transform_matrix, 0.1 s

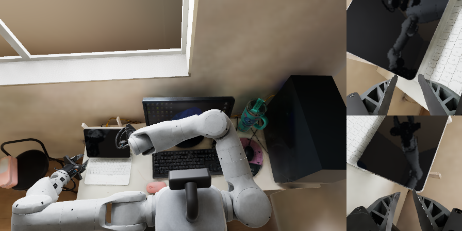R 382 265 184, 46 37 -80, 75 32 58, 26. L 312 531 82, 73 -29 -61, -68 -39 -63, 39. Camera -48 47 1176, 48 -2 -88, -5 -100 -1
right matrix: -0.478 0.747 0.462 0.382 0.869 0.324 0.375 0.265 0.130 0.581 -0.804 0.184; gripper: 0.026
left matrix: 0.058 -0.676 0.735 0.312 -0.875 -0.389 -0.289 0.531 0.481 -0.626 -0.614 0.082; gripper: 0.039

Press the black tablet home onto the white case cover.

right matrix: -0.351 0.862 0.367 0.332 0.894 0.190 0.406 0.267 0.280 0.470 -0.837 0.156; gripper: 0.013
left matrix: 0.079 -0.675 0.733 0.321 -0.888 -0.382 -0.256 0.516 0.453 -0.631 -0.630 0.100; gripper: 0.026
